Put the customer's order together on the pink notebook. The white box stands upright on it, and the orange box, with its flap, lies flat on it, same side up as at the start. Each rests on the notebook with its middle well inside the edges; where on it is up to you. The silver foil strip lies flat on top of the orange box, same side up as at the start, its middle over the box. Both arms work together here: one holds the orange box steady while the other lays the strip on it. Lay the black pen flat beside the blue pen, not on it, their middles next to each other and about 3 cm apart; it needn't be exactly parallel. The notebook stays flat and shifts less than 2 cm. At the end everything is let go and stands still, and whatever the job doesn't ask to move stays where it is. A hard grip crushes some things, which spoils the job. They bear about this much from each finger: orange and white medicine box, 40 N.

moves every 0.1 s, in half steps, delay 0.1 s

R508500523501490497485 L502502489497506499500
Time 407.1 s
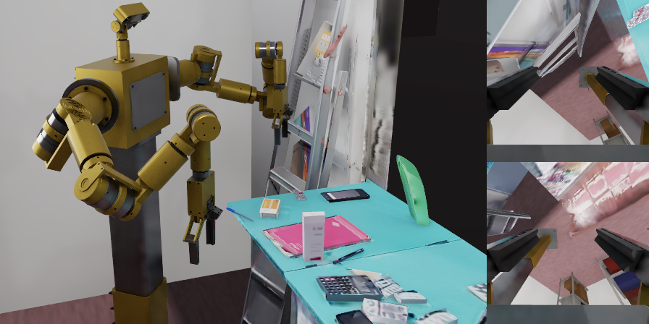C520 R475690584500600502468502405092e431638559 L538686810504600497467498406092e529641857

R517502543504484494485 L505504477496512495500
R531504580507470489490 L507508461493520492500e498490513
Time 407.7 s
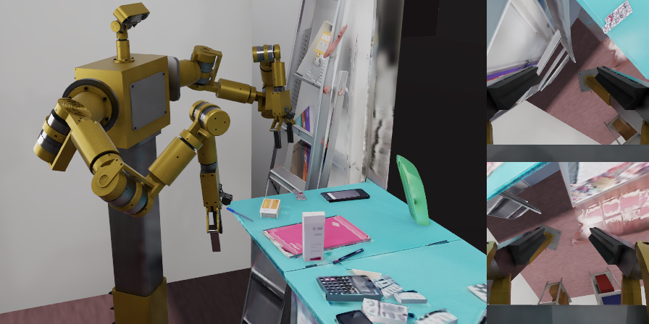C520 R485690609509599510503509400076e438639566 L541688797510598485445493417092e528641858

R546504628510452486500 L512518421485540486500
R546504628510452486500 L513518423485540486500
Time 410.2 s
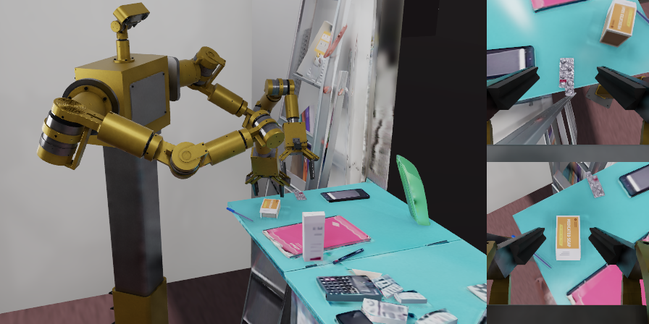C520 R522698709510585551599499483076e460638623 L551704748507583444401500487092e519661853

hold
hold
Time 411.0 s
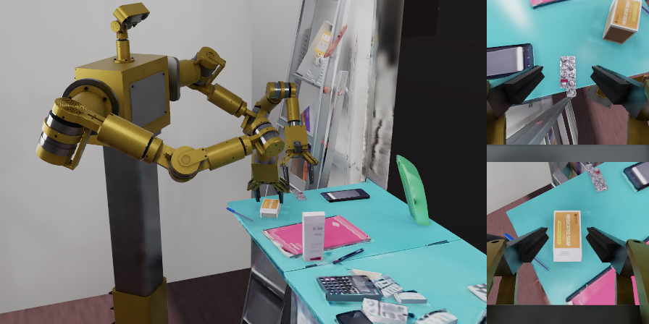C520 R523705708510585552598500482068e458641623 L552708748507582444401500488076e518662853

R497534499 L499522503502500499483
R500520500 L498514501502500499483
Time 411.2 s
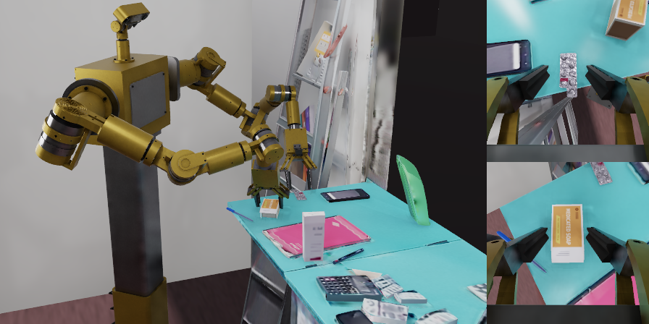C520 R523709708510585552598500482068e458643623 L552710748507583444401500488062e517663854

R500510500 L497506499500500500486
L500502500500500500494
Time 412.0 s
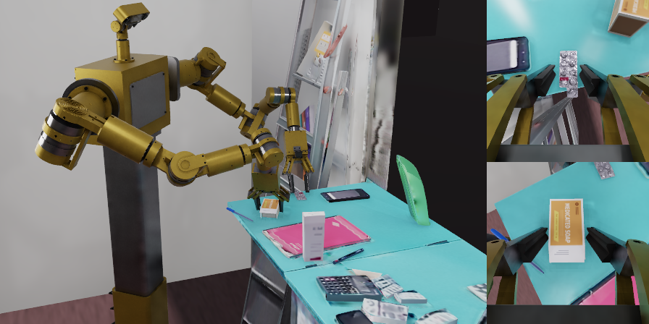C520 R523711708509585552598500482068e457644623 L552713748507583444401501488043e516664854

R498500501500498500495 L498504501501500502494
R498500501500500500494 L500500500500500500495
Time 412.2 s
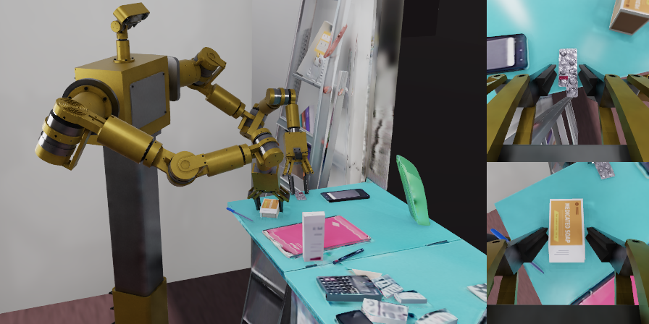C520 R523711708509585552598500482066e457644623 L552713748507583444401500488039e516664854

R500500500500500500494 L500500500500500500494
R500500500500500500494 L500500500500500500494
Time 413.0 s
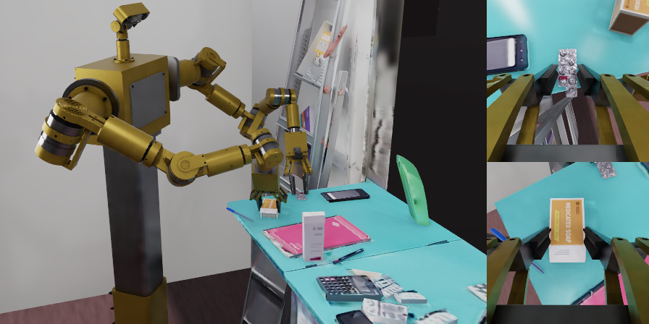C520 R523711708509585552598500482052e457644623 L552713748507583444401500488034e516664854

R500500500500500500495
R500500500500500500495
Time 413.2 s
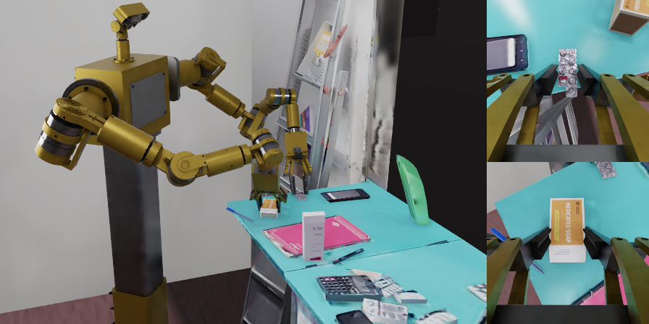C520 R523711708509585552598500482051e457644623 L552713748507583444401500488034e516664854

R502480493500500500507 L500478500
R504460488 L499454498
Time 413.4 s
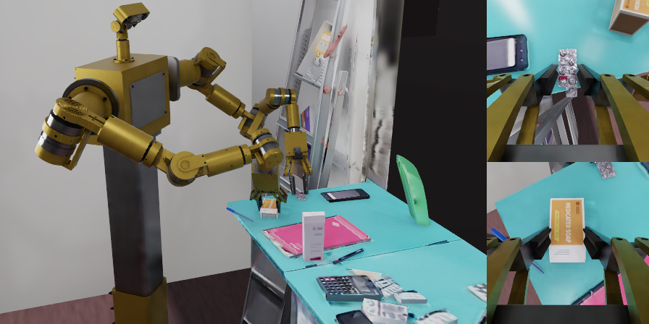C520 R522711708509585552598500483051e458644623 L552713748507583445401500488034e516664854

R518466449499506498500 L497432463497504499500
R530478411499512498500 L494422430497510499500
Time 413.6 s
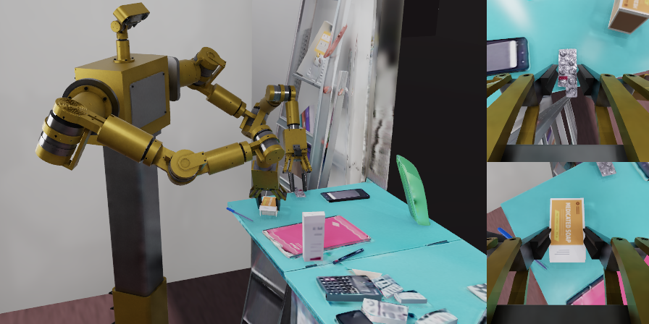C520 R523708706509585551598500482051e458643621 L551709748506583445401499488034e518662851

R536494381500516500500 L486442395497516499500
R538500374500516500500 L481464371495518498500
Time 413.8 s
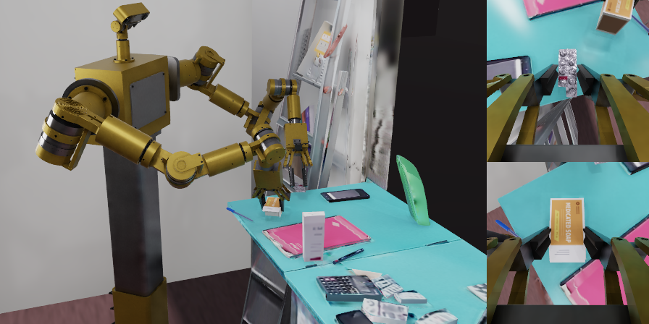C520 R526705696512585551598500478051e458643615 L550702740504583444400500492034e522659844

R537502372500516500500 L475478365496520499500
R537500372500516500500 L473480365496520499500
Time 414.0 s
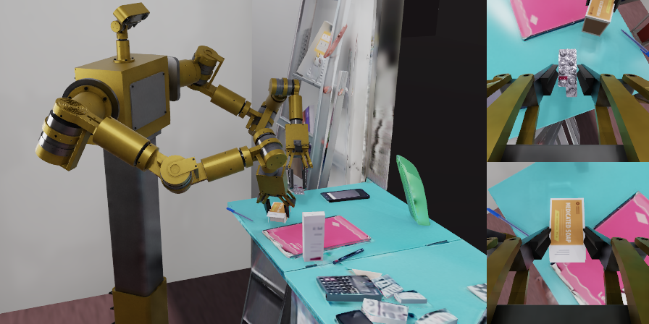C520 R530705683515585551596500472051e457643608 L548700727500582443400500499034e525657833

R530510394498514501500 L473480365496518499500
R524518417498512501500 L474480367496518501500
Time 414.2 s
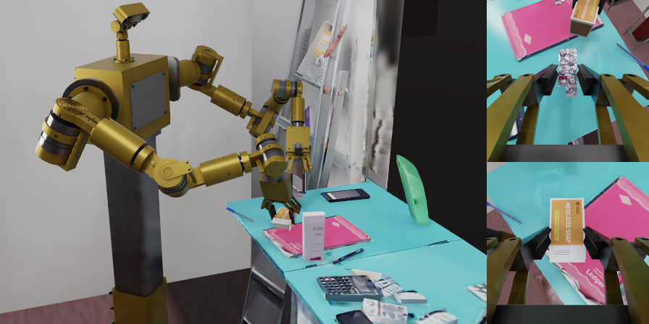C520 R534705671517585550595500467052e456643602 L546698713497582442400500506034e526654822

R512524457 L474480367498518501500
R503528484 L473478365497518499500
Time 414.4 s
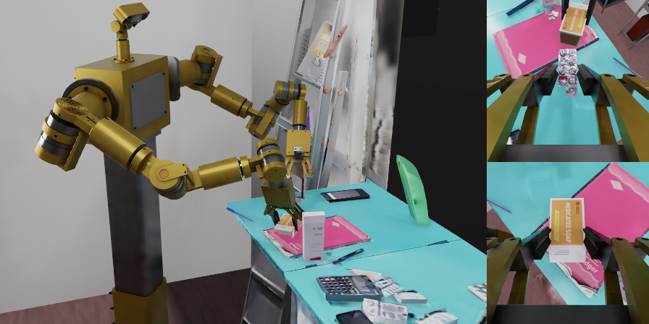C520 R536707664519585549593500464052e455643599 L544697700492581442401499512034e526650810

R497518499 L471488372496516499500
R498506501 L472498380498514501500
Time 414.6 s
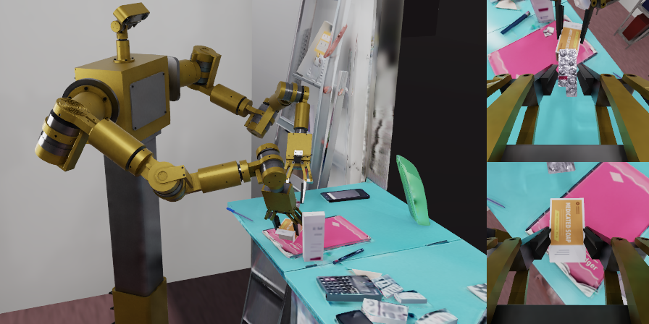C520 R536709663519585548593500464052e454644598 L542696687489580441402500519034e524644798

L477510419500508500500
L481514447
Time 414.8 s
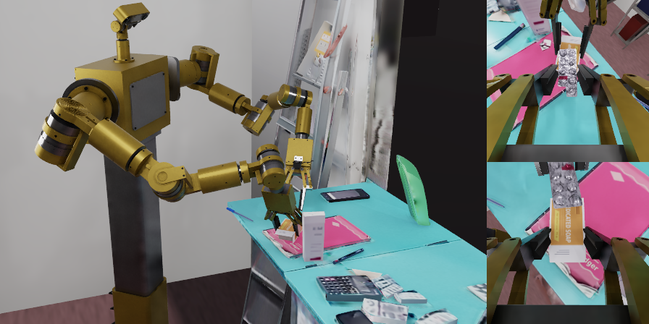C520 R536710663519585549593500464052e454644598 L539696676486580442403500523034e521639788

L489514476
L495506491
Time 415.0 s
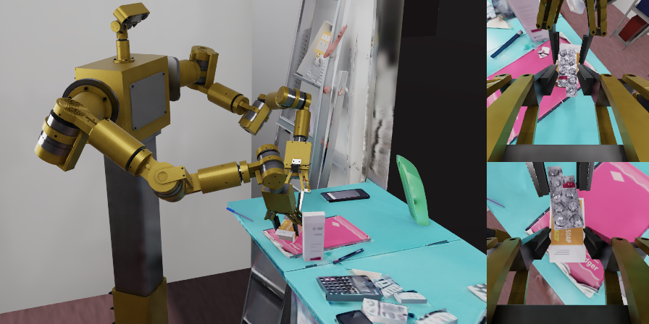C520 R536710663519585549593500464052e454644598 L538698672486580441403500523034e519638784

hold
hold
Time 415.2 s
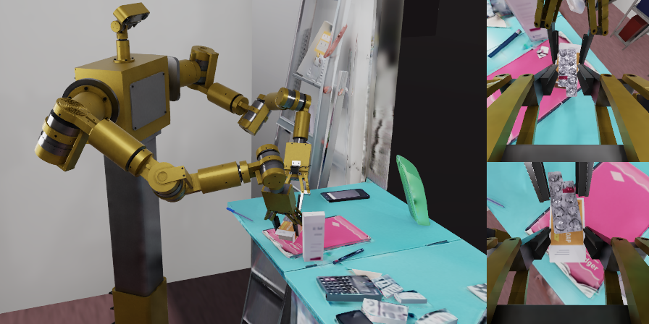C520 R536710663519585549593500464052e454644598 L538698671486580441403500523034e519638784

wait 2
L496508489498502501500
L493520479496502501500
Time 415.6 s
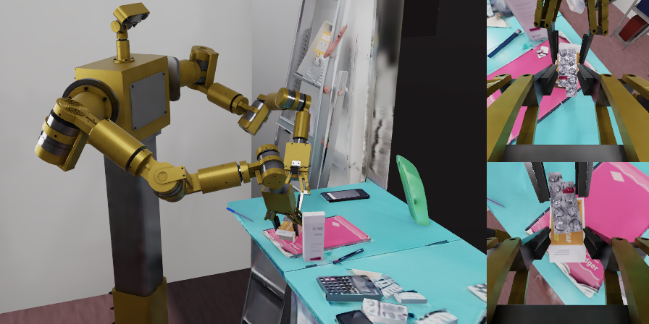C520 R536710663519585549593500464052e454644598 L538699671486580441403500524034e518638783

L491522482
L494520489
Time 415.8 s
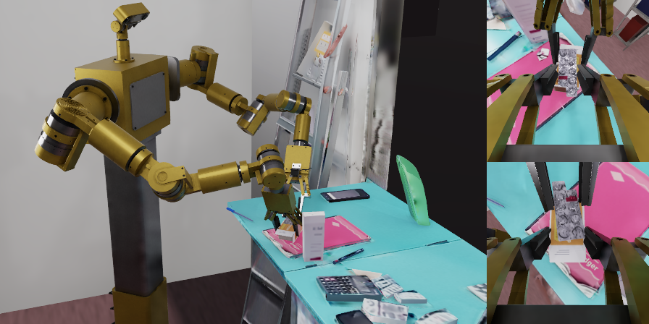C520 R536710663519585549593500464052e454644598 L538700668486579440403501524034e517638782

L496510495500500500514
L497502499500500500512
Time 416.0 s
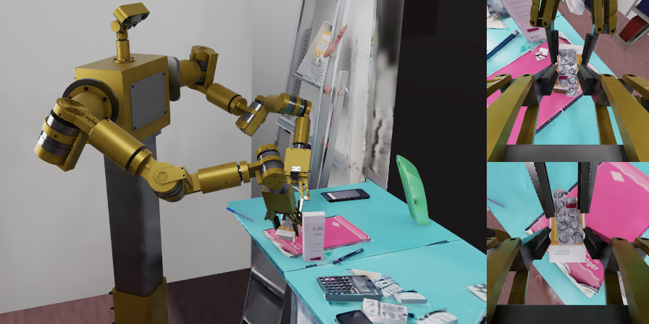C520 R536710663519585549593500464052e454644598 L537702668485579440403501524036e517638781

L500500500500500500509
hold
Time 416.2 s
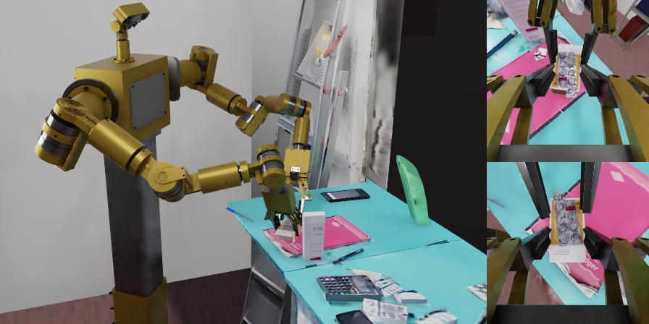C520 R536710663519585549593500464052e454644598 L537702667485579440403500524045e516638781

hold
hold
R500498500500500500521 L501482508
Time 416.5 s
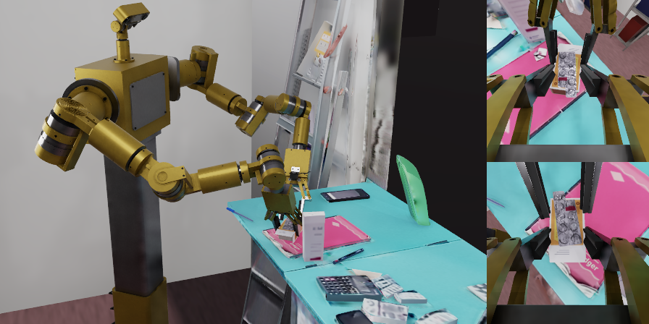C520 R536710663519585549593500464052e454644598 L537702667485579440403500524045e516638781

R500498500500500500521 L501464515
R498476494500500500515 L508458546506492500500
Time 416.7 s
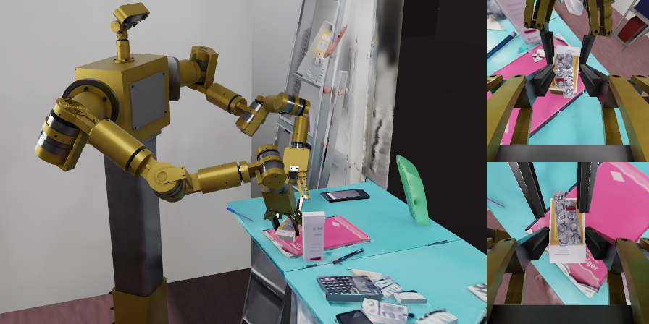C520 R536710663519585549593500464063e454644598 L535700668485579440403500525045e517638782

R496454489 L510458575511484500500
R500418483499512498486 L511470596512482498500
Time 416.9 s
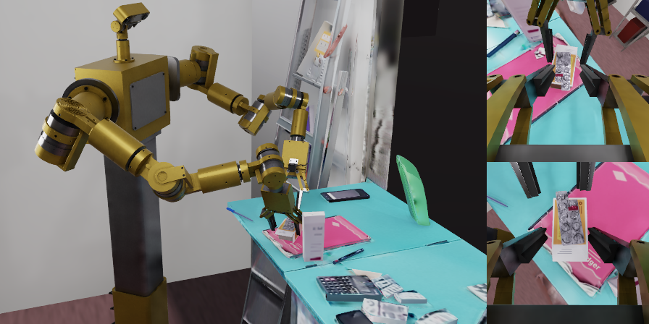C520 R535708663518586549593501464071e454643597 L536695673487580442402498520045e520639786

R504388482501526497492 L510480605514480497500
R510372480501536496490 L510484607516478498500
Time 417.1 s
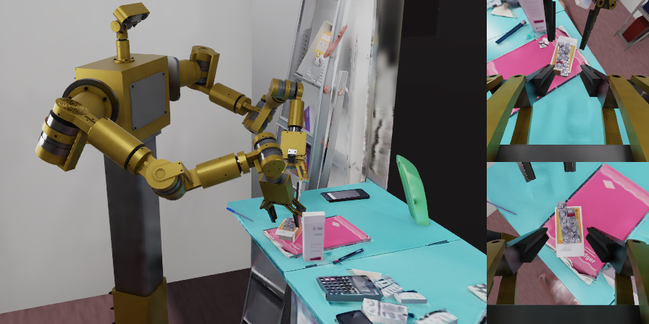C520 R534698662521585548590501457064e454641595 L536692684491583445401498513045e523640792

R514368480499546496500 L510482605516478498500
R524382466499556496500 L507480604516478498500
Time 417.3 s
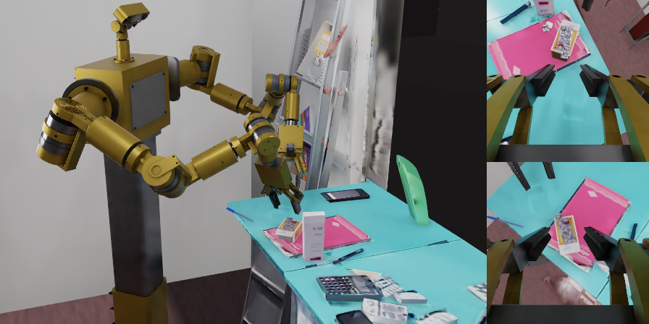C520 R535686660529585544582501443059e455637592 L537690695496587451400497504045e526641798

R532396453500562494500 L507480604516478498500
R542442432500564494500 L507480597514480497500
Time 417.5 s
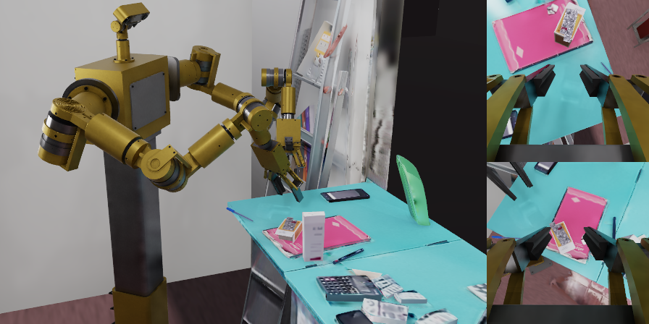C520 R538674656538585536567501426058e455633591 L537689706500590457400497495045e528641802

R550478419500566494500 L506480594514480497500
R548504413499564498500 L506486570510486499500e514484527
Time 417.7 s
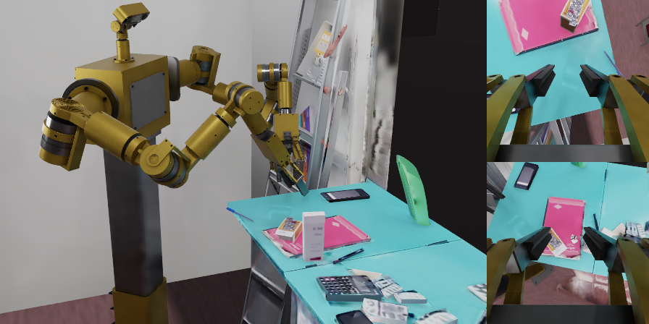C520 R544668648549584525546500411058e456631590 L538688717504592462401499487045e529641805

R547514417499560498500 L506488547506492500500e512486521
R535514443499544498500 L505494526504494499500
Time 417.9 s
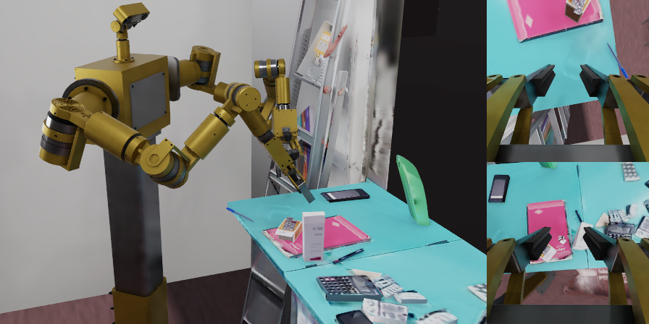C520 R549670637554583513523500403058e456631591 L538686723505594465401499483045e530640808

R520510465500528500500 L503498508
R509504484500514500500
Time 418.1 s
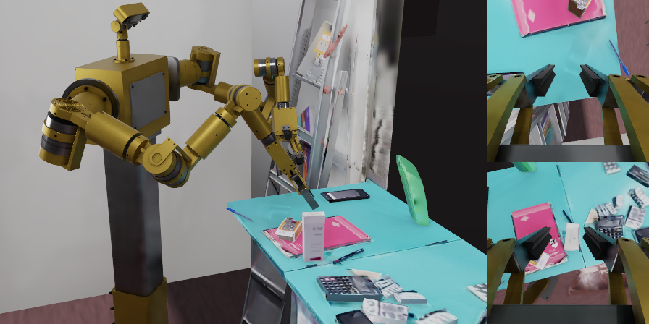C520 R552671632555583505508500400058e456631592 L538686725506594466402500481045e531639809

R505500496
hold
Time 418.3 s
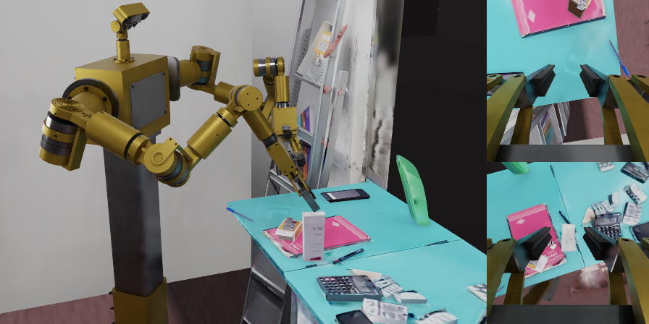C520 R553672631555583502505500400058e457631593 L538686725506594466402500481045e531639809

hold
hold
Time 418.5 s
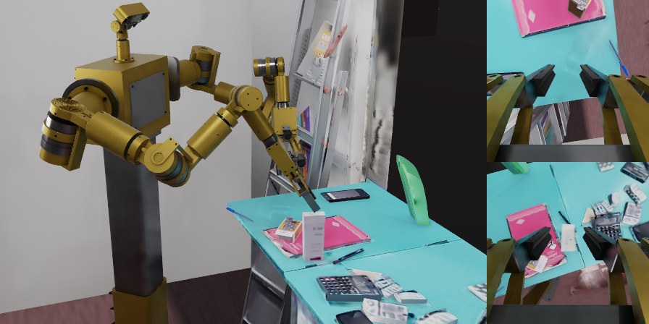C520 R553672631555583502505500400058e457631593 L538686725506594466402500481045e531639809

hold
R503518497500500500492
R505538496500498500492
R503552497500498500493
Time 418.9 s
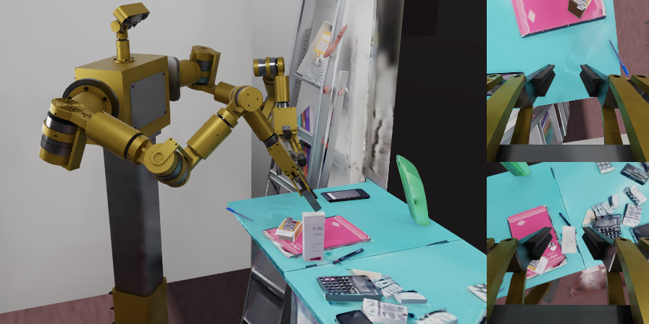C520 R554673631556583503505500400053e456632593 L538686725506594466402500481045e531639809

R499558498
R497552499
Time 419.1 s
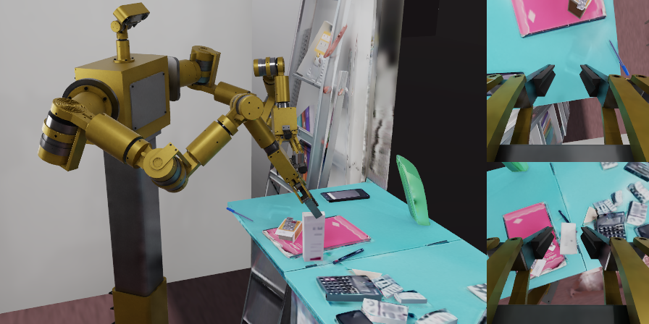C520 R554678631556583503506500400049e455635592 L538686725506594466402500481045e531639809

R497542499
R497524499
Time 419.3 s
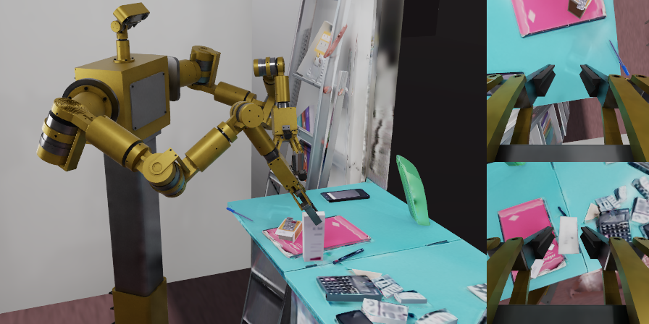C520 R554683631556583503506500400049e454638592 L538686725506594466402500481045e531639809

R497512499
hold
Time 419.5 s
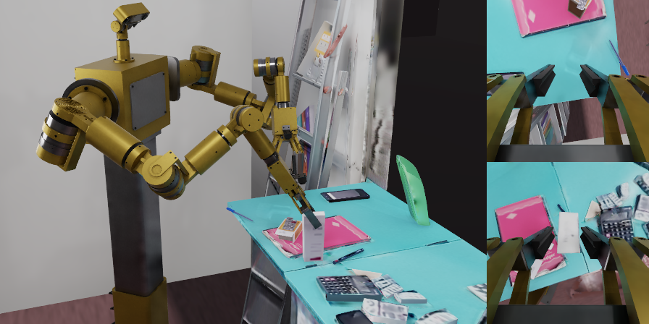C520 R554685631556583503506500400049e454639592 L538686725506594466402500481045e531639809

hold
hold
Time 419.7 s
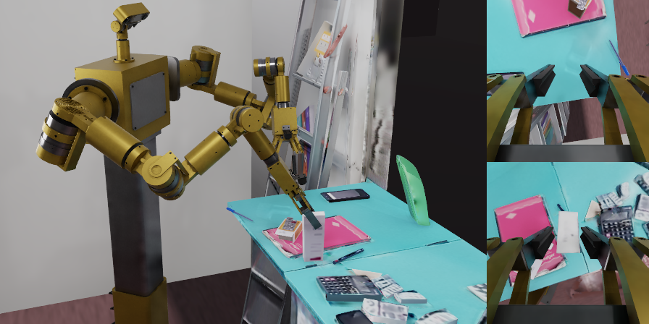C520 R554685631556583503506500400049e454640591 L538686725506594466402500481045e531639809

hold
R500500500500500500493
R500500500500500500493
R500500500500500500486
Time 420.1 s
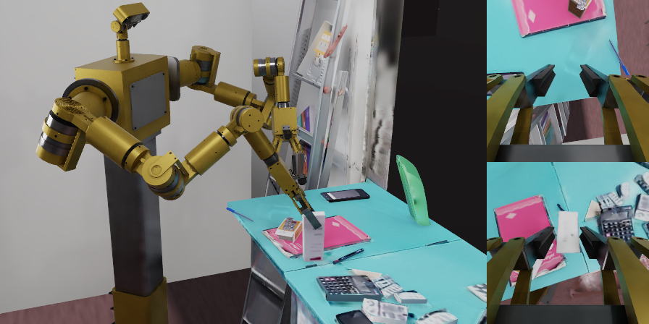C520 R554685631556583503506500400044e454640591 L538686725506594466402500481045e531639809

R500500500500500500486
R500500500500500500486
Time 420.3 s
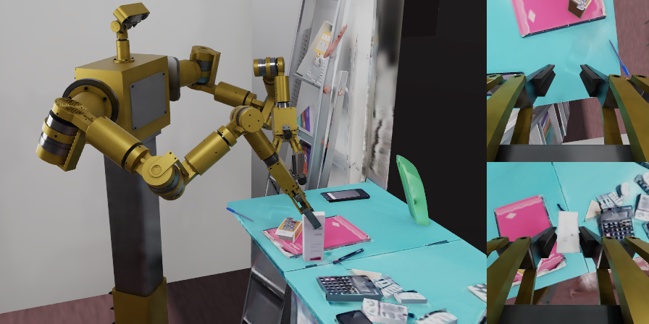C520 R554685631556583503506500400035e454640591 L538686725506594466402500481045e531639809

R500500500500500500486
R500500500500500500486
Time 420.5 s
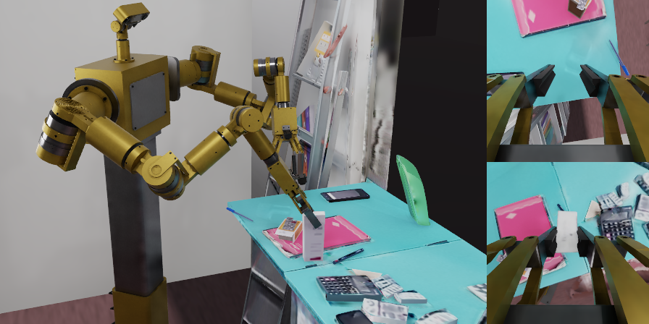C520 R554685631556583503506500400027e454640591 L538686725506594466402500481045e531639809

R500500500500500500486
R500500500500500500493
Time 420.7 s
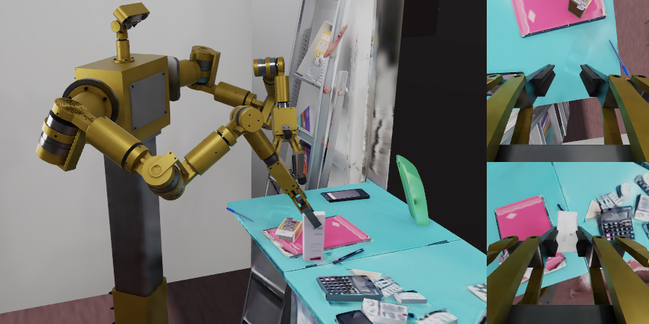C520 R554685631556583503506500400025e454640591 L538686725506594466402500481045e531639809

R500500500500500500493
R502482506500500500493
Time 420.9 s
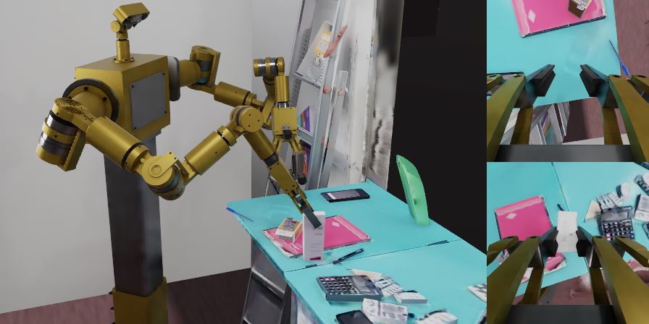C520 R554685631556583503506500400025e454639591 L538686725506594466402500481045e531639809

R503462509
R519466536
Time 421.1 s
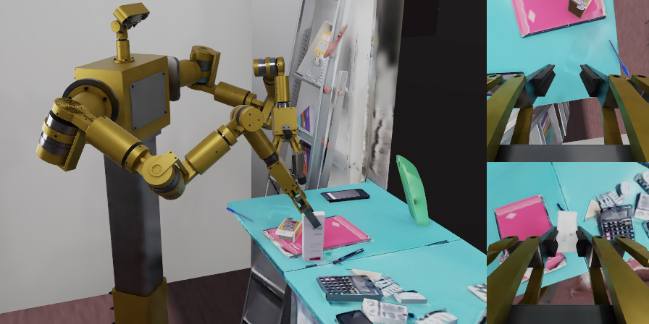C520 R553684631555583503505500400025e454639592 L538686725506594466402500481045e531639809

R534476560502502499490
R538488576
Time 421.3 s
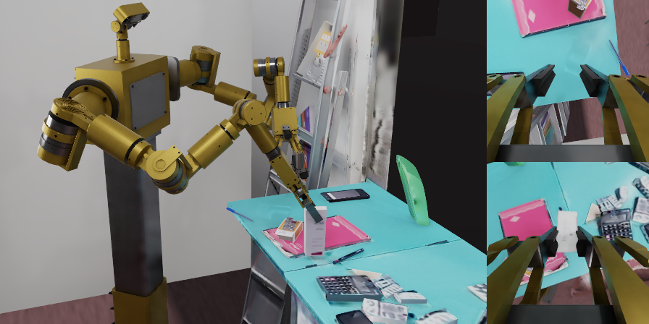C520 R556681634555583502504500400025e456636596 L538686725506594466402500481045e531639809

R536492578
R536494578500500500490
